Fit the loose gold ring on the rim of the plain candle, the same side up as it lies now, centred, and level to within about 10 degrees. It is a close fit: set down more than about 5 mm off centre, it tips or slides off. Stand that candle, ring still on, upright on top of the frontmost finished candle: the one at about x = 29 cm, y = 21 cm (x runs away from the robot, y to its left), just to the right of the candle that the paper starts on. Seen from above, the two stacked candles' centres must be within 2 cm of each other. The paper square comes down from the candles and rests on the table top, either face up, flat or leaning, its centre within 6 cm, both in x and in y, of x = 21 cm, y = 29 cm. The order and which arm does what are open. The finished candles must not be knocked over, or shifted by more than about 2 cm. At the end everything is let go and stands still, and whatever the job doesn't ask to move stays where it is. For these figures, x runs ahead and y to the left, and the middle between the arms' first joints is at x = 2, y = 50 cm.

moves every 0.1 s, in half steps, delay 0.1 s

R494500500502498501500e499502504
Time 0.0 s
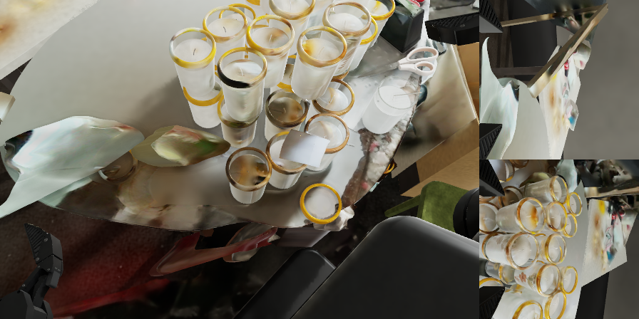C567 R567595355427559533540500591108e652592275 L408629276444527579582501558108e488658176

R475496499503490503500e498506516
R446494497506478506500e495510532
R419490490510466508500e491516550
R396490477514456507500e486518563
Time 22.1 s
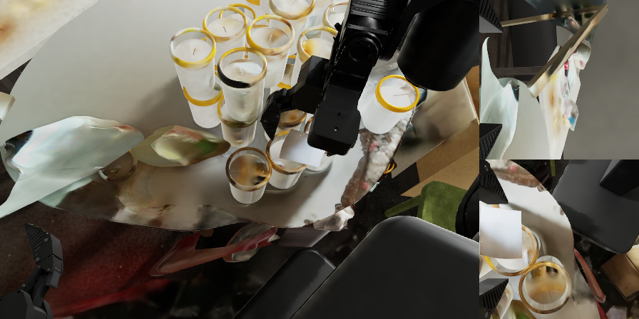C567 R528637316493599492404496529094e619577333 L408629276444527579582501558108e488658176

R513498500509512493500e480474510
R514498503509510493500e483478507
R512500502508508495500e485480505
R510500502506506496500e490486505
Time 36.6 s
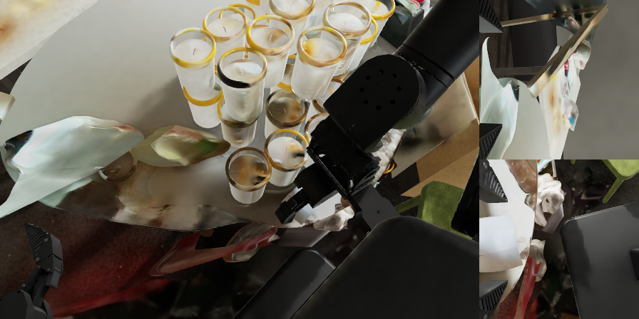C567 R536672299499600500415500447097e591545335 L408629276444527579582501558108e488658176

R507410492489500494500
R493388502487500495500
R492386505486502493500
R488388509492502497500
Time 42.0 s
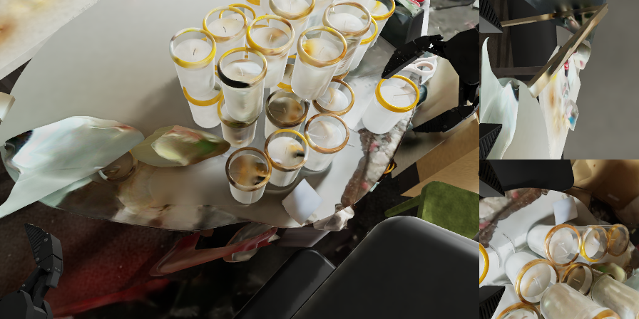C567 R571638336441580487463487592107e637536283 L408629276444527579582501558108e488658176

R525504520494524511500
R526504518493524508500
R522504516493522508500
R522504516495520509500
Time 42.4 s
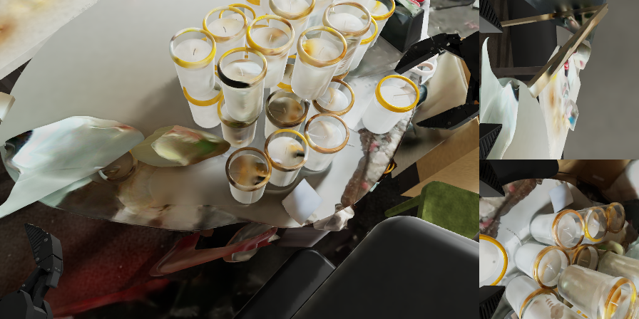C567 R575638340434575494480490597107e639537281 L408629276444527579582501558108e488658176

R521504514495520507500
R516504510496516505500
R516502510496514505500
R515502512496514505500
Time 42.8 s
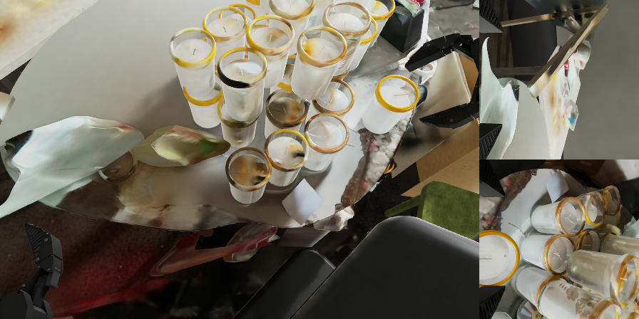C567 R579639343430571500492492599107e640538280 L408629276444527579582501558108e488658176

R514502509496514505500
R512502507496512505500
R512502507497510503500
R510502508497510503500
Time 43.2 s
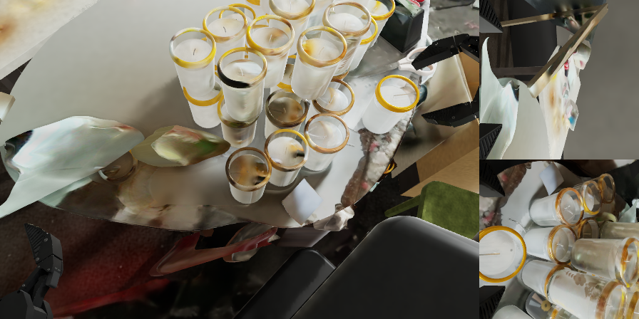C567 R581639345428569505502495600107e640539279 L408629276444527579582501558108e488658176

R509502505497508503500e508508490
R511504506497508501500e508508490
R509502505499508502500
R511502506499508504500
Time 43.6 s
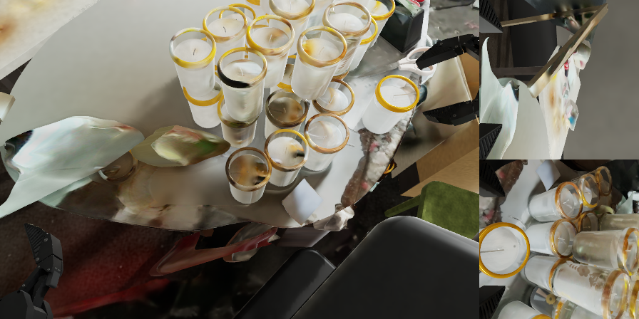C567 R582639346427567508507496600107e641540278 L408629276444527579582501558108e488658176

R509502505497508503500
R509502505497508503500
R509502505497508503500
R509502505497508503500
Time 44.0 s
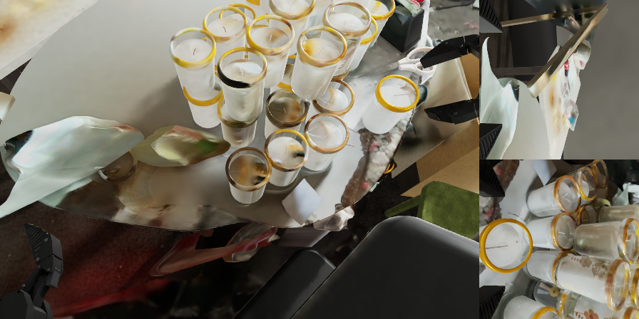C567 R584639348425566511513498599107e642541277 L408629276444527579582501558108e488658176

R509502505497508503500
R509504503497508501500
R508504503
hold
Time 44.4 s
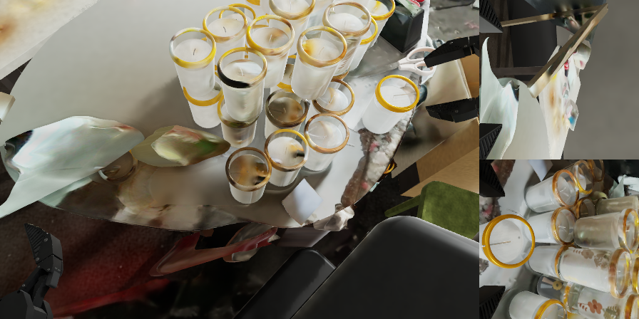C567 R585639349425564514518500598107e642541277 L408629276444527579582501558108e488658176

hold
hold
R496512499
R491522501
R485528499
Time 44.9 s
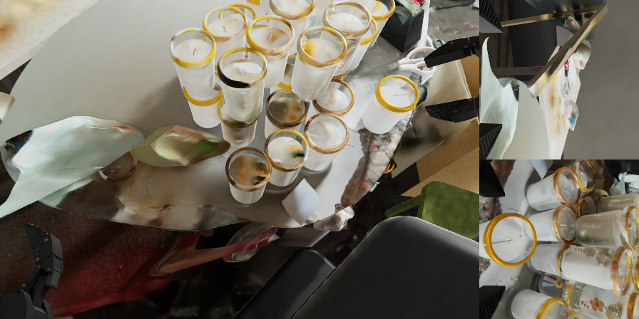C567 R585640349425565515519500598107e642542277 L408629276444527579582501558108e488658176

R485528499
R487528500
R489524500
R489524500
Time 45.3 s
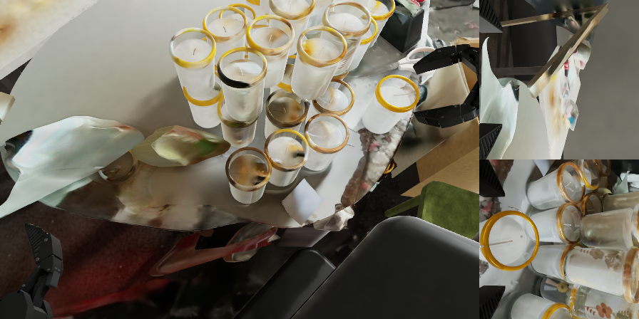C567 R583646349425565514519500598107e643545281 L408629276444527579582501558108e488658176

R489528500
R487530500
R489528500
R489528500
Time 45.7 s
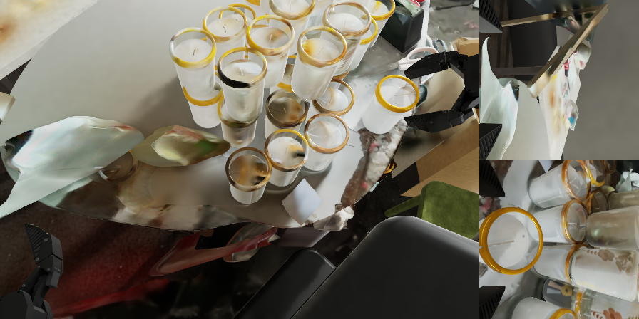C567 R580651350425565514519500598107e644548284 L408629276444527579582501558108e488658176

R491524501
R489524500
R489526502
R489520500
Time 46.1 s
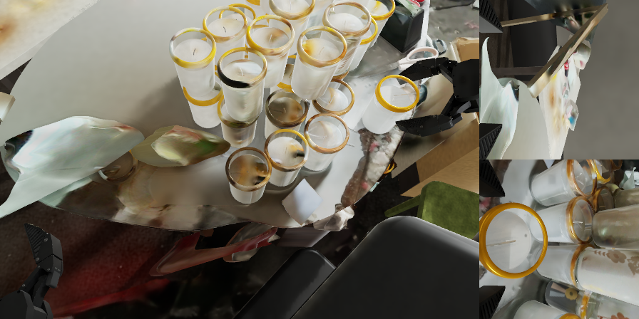C567 R578656350425565514519500598107e645551287 L408629276444527579582501558108e488658176

R492514499499500502493
R494514500500500500493
R496510501500500500460
R498504499500500500460
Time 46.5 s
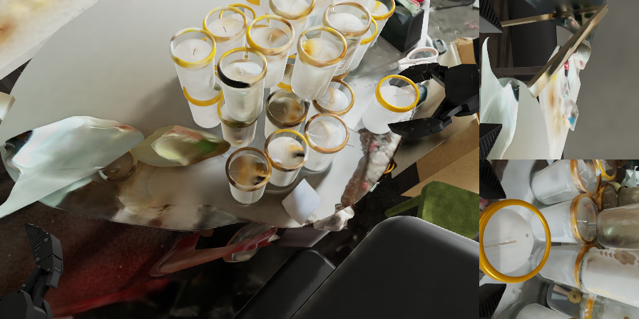C567 R577659350425564514519500598100e646553289 L408629276444527579582501558108e488658176

R500502500500500500465
R500500500500500500482
R500500500500500500485
R500500500500500500485
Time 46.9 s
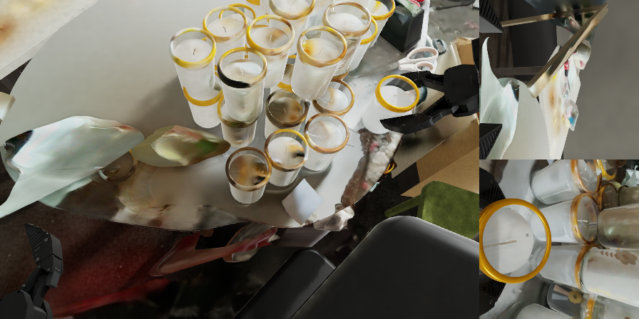C567 R577659350425564515519500598076e645553289 L408629276444527579582501558108e488658176

R501500498500500500485
R500496500
R500492500
R500476500
R497458501
R495438502
R497428501
